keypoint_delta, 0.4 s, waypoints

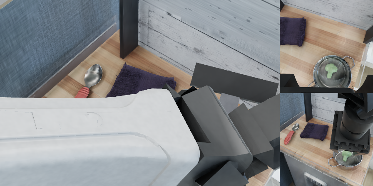R 83 520 226, 13 83 54, 96 4 -29, 44. Camera 588, 0 81 58, 100 0 0

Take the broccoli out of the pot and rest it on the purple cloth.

R509500499508500500500496505
